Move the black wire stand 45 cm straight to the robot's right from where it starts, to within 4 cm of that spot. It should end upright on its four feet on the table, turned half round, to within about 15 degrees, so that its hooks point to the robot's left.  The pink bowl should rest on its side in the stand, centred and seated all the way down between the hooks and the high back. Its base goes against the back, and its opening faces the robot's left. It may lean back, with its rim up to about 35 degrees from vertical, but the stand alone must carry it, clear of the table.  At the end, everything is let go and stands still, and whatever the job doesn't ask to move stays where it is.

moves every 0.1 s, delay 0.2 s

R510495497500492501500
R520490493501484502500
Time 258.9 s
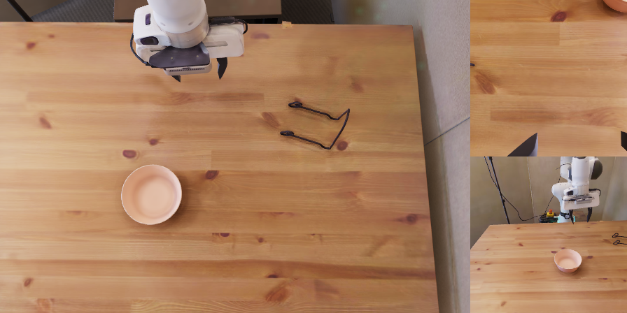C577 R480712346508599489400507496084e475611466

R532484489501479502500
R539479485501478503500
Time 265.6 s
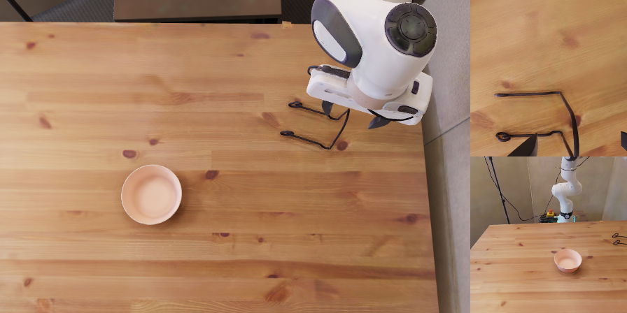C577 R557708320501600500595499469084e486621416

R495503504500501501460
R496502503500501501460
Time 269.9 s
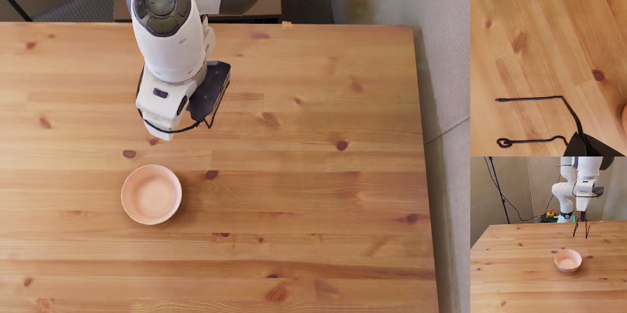C577 R474697323500600500455500411005e474611442

R458500501500526500496
R458501501501526500496
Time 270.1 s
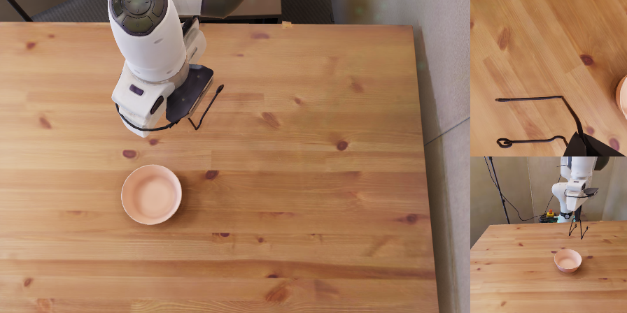C577 R467697323500600500443500418005e473611442

R458501500501527500496
R457501500501527501496
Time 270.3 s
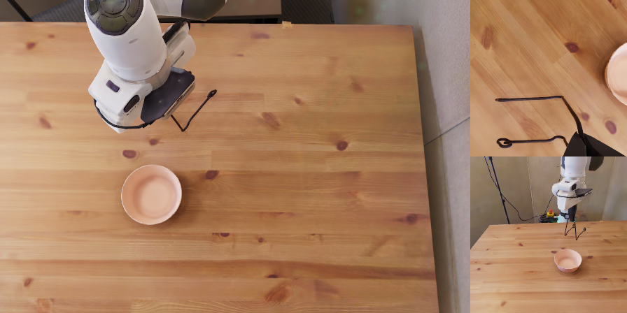C577 R460697324501600499432500427005e472611443

R457501499501527501496
R456501498501526501496
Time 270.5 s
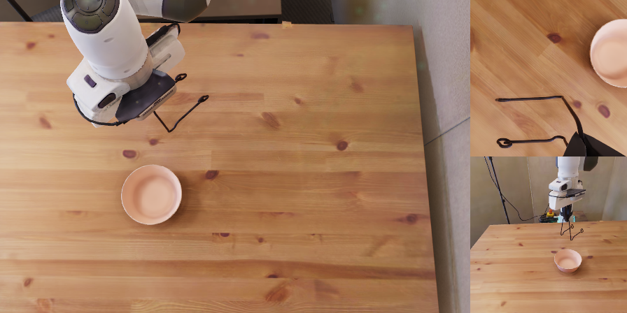C577 R453697324501600499422500438005e472611443

R455501496502526501496
R454501494502526501496
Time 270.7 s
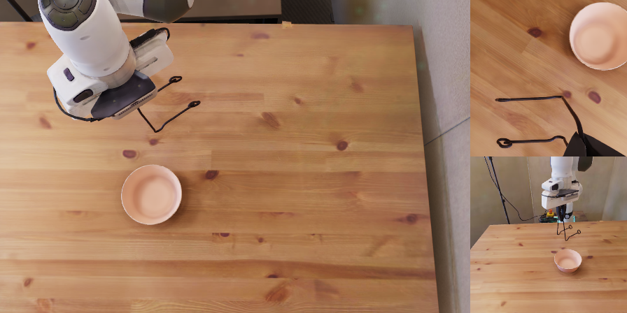C577 R447697325501600499414500449005e471611443

R454501492502526501496
R453502491502526501496
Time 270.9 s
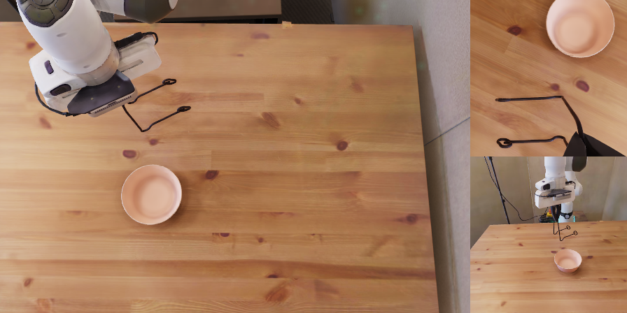C577 R440697326501600498407500462005e470611442

R453502491503526501496
R452504491503526501496
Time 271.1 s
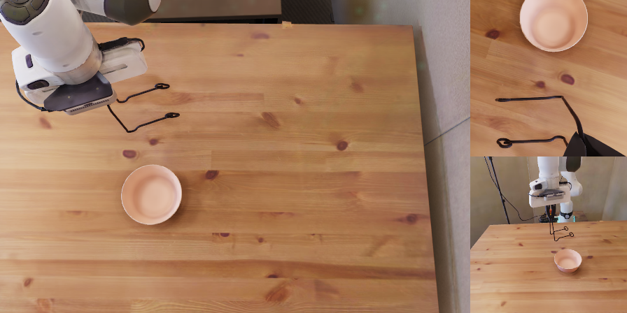C577 R433697326501600498403500476005e469611441

R454507492503525501496
R466507492503518501496
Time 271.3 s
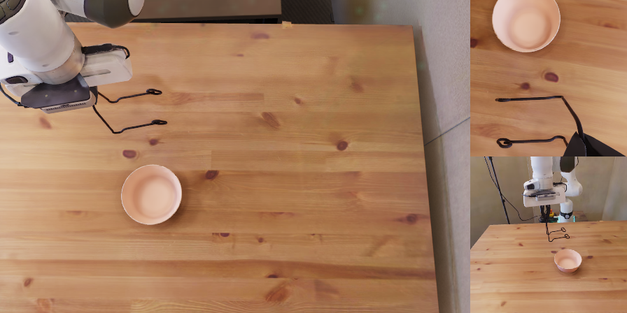C577 R427697326501600497401501490005e467612440

R475514492504514501496
R483518491503511501496
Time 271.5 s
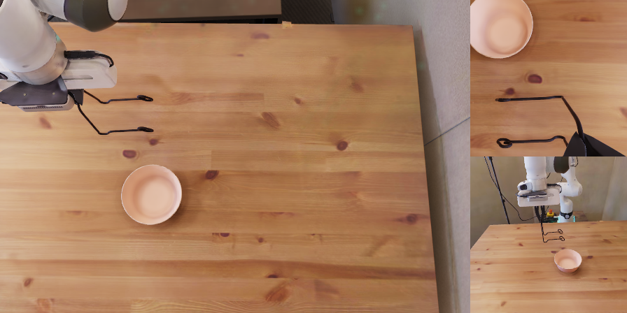C577 R420698327501600497400501502005e466612438

R486520490503510501496
R486520491502508501496
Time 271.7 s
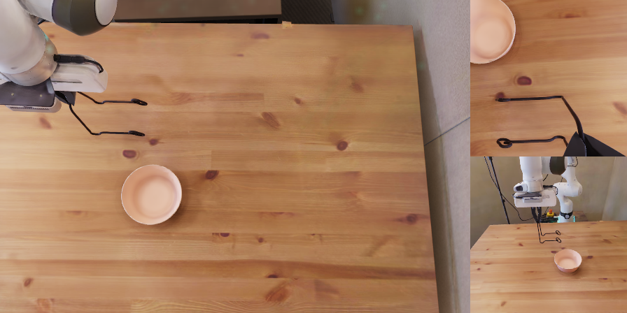C577 R418700327501600498400501509005e465612436

R488516492502505501496
R491514493502503501496
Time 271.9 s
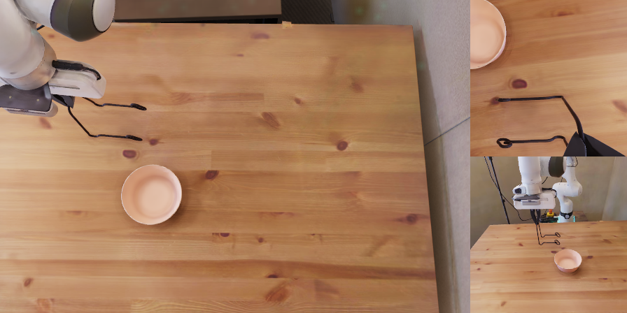C577 R417702326501600498401502514005e464613435

R495513494
R497513494
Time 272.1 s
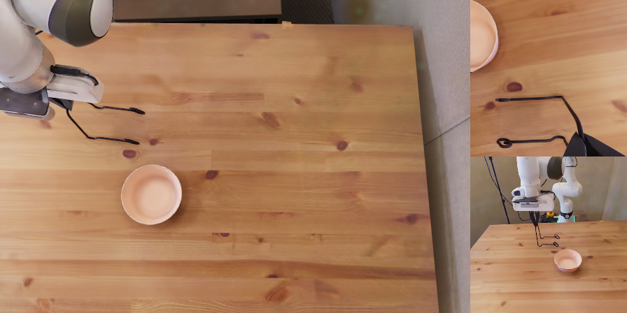C577 R415704326501600498401502516005e463613434

R497514495
R497515495
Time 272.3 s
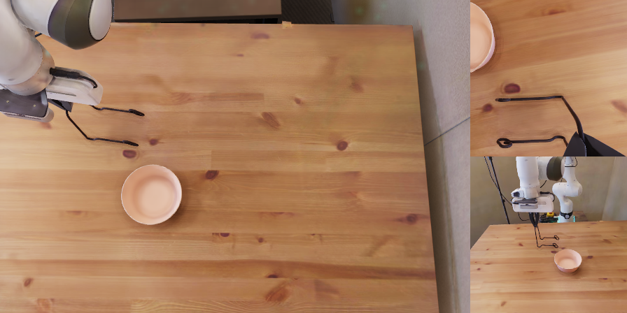C577 R415705326501600498401502517005e463613433

R498515496
R498512496
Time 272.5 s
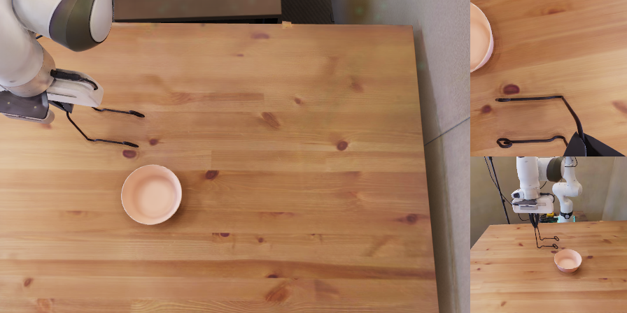C577 R415706326501600498401502517005e463613433

R498509496
R498507496
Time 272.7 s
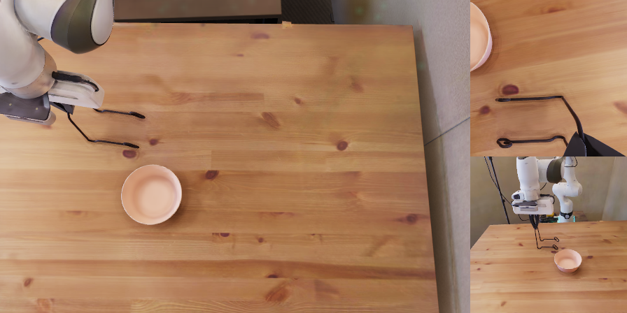C577 R415708326501600498402502517005e463614433

R498507496
R498507496
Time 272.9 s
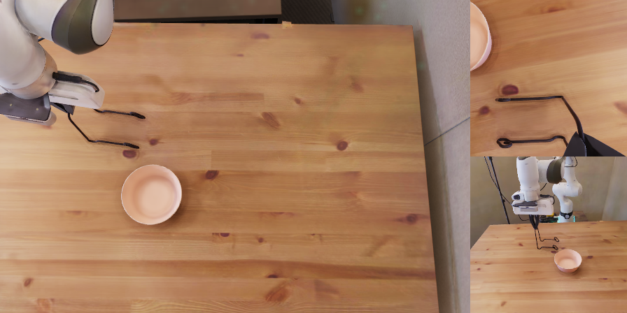C577 R415708325501600498401501517005e463614432

R498507496
R498507497
R498507497
R498507497
R498507497502499501520
R498507497502499501520
R498506497502499501513
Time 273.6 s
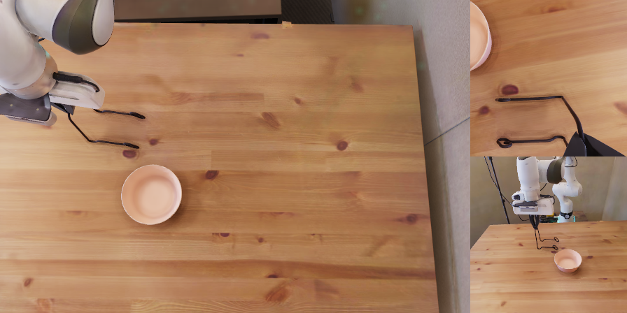C577 R415708325501600499401501517010e462614432

R499502496
R499496497
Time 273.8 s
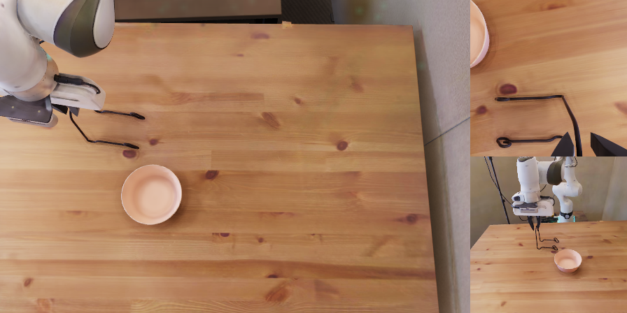C577 R415711325501600500401501516023e462614431

R499493498
R499482500499500500527
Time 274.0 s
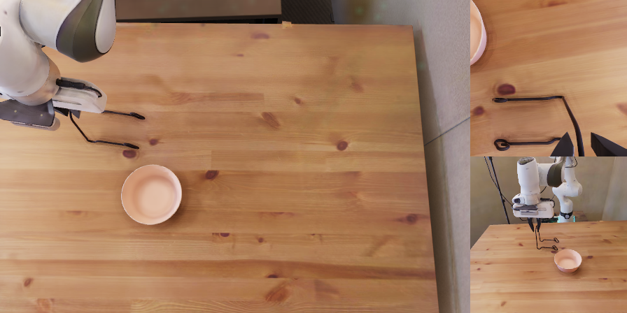C577 R415711325500600501401500516023e462614430

R500473502500501500527
R509467493500501497513
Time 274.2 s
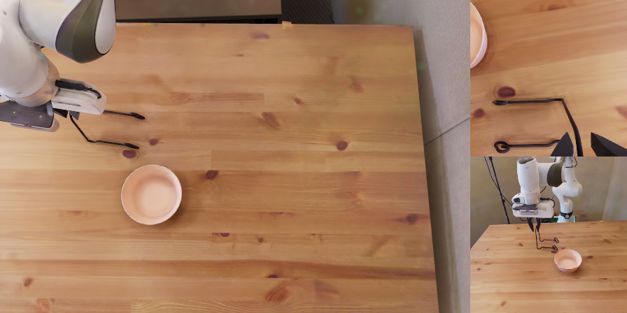C577 R414710323500600499401500516036e462614430

R518464484501502494500
R526477474500502491500
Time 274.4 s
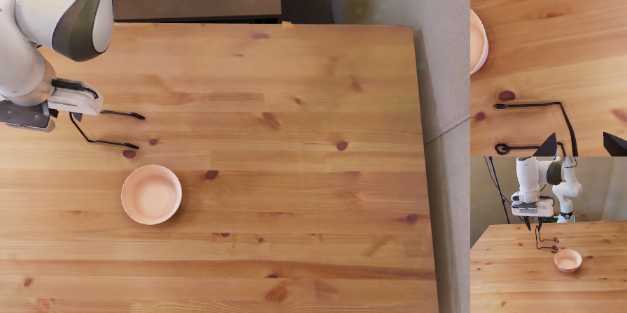C577 R414706322499600499401500516049e462614430

R531493466500503488500
R532509462500503486500
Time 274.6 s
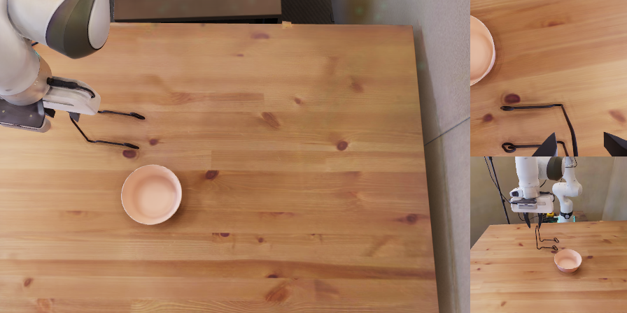C577 R416700319501600497402502517049e462615429

R524514471501502489500
R522517471501502489500
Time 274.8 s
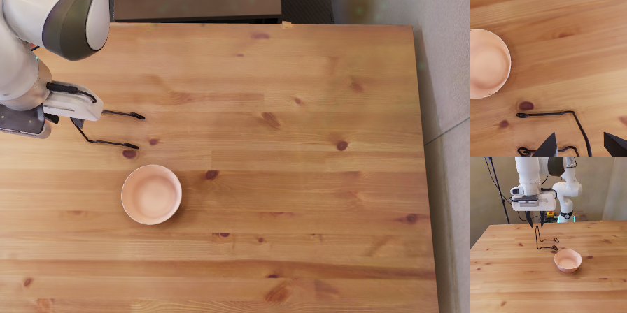C577 R421700313506600496402507519049e461616426

R524517469501502488500
R527518465500503487500
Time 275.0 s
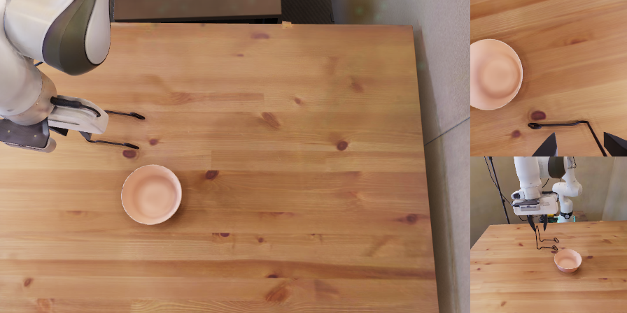C577 R423703309510599496403511520049e459618422

R523513473500502489500
R521515475500502490500
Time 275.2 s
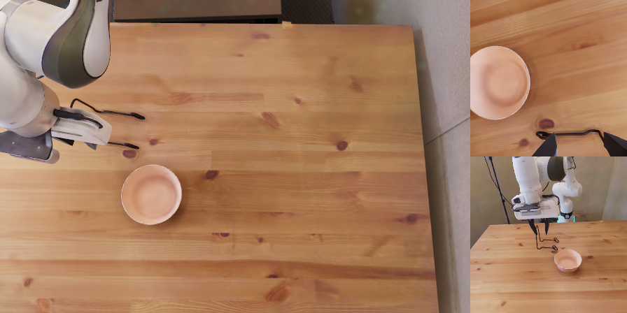C577 R426705304515599494404516521049e458620418

R520514478500502491500
R519514479500502491500
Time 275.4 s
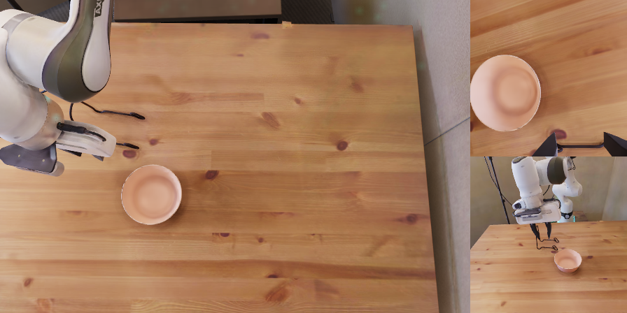C577 R429708300519598494404520522049e457622415

R518513480500501492500
R515511482500501493500
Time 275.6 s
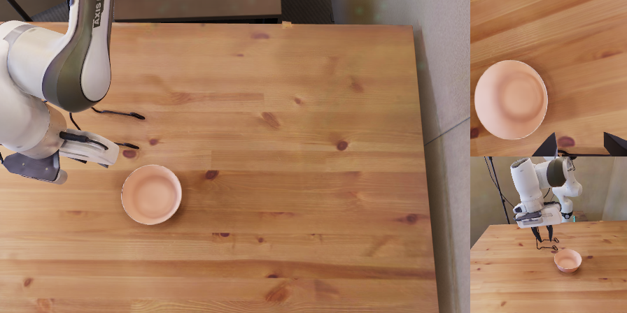C577 R431710297522597494405523523049e456623412

R512506487500501495500
R511505489500501496500
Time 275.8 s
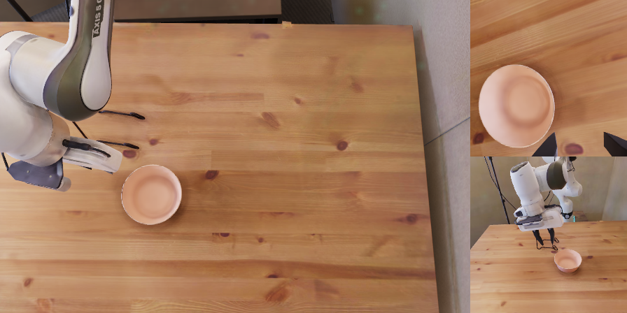C577 R432713295525597494406525523049e455625410

R510503491499500496500
R511503491499500497500
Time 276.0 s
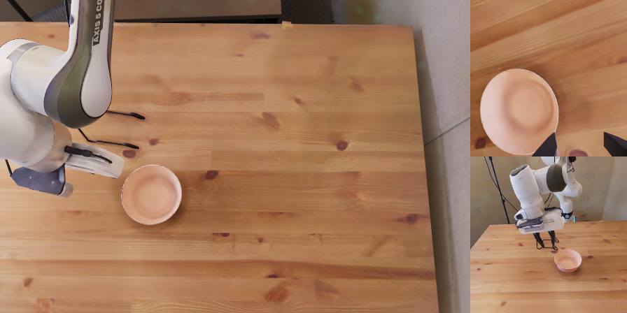C577 R433714293526596494406526523049e455626409

R511504491
R510505490
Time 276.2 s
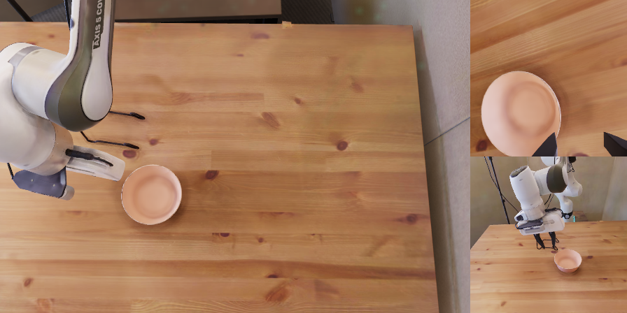C577 R434714293526596494407527523049e454627408

R510506490
R509505491
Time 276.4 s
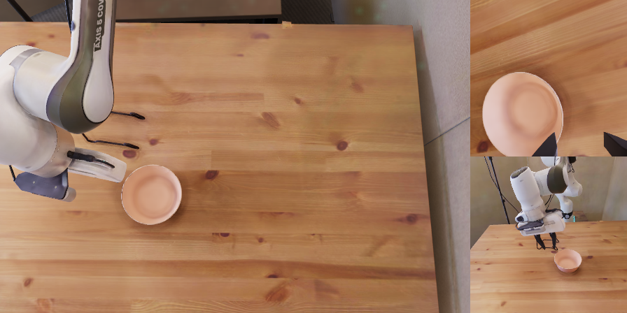C577 R434715292526596494407527523049e454627407

R507503493
R506501495
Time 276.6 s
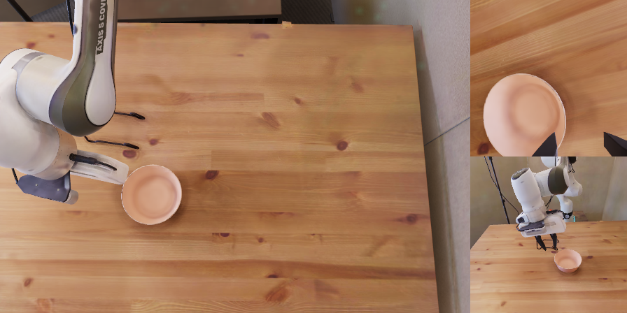C577 R435716291527596494407527523049e454628406

R505499496
R505499496
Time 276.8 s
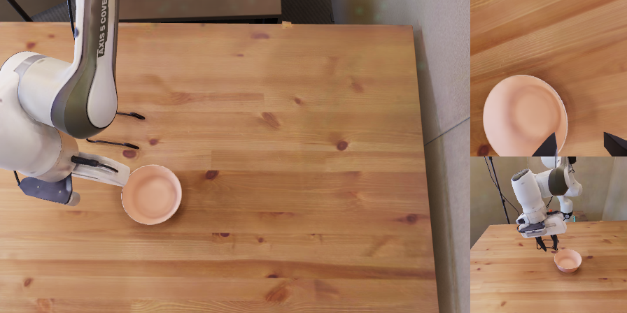C577 R435717291527596494407527523049e454628406

R505499497
R503500498
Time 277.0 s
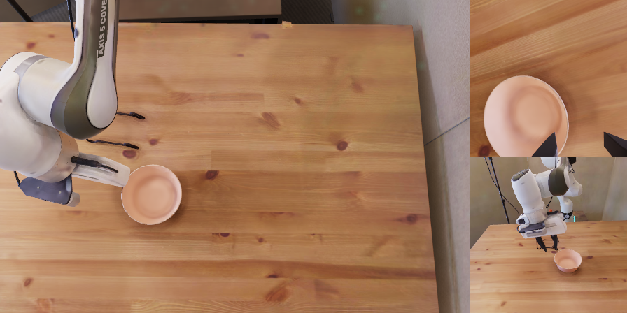C577 R436716290527596493407528523049e454628406

hold
hold
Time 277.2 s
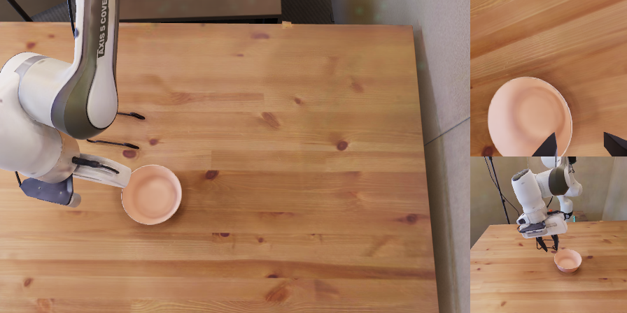C577 R437716290528596493407529523049e454628406

R498501500
hold
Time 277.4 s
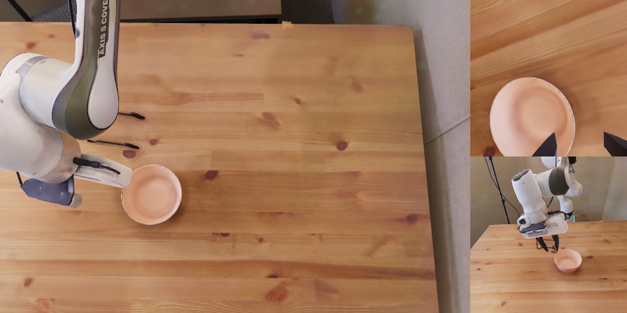C577 R437716289528596493407529523049e454628406

hold
hold
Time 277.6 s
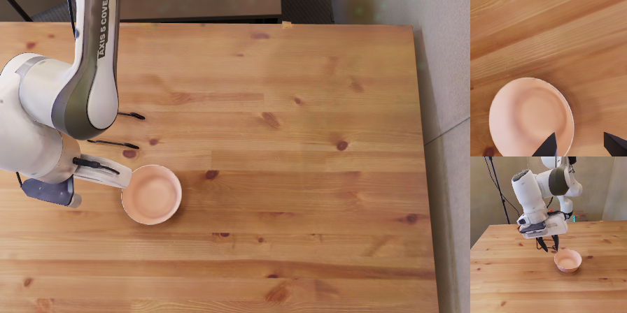C577 R437716289528596493407529523049e454628406

hold
hold
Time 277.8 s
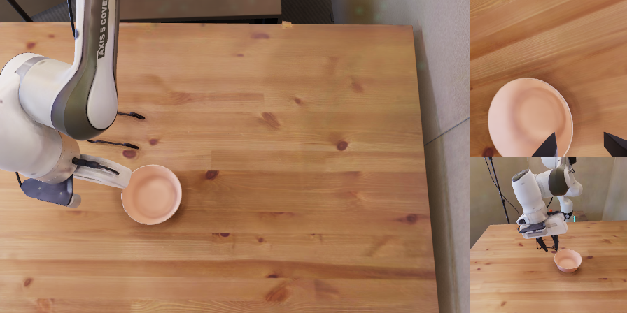C577 R437716289528596493407529523049e454628405

R503509499
R506518498
R508525497
R509527499
R508524501
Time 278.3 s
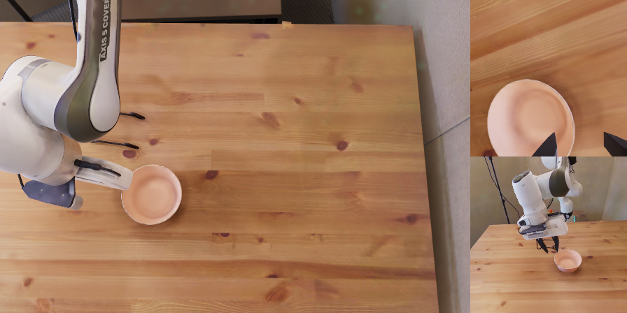C577 R437719288528596493407529523049e454629404

R507519503
R505512504
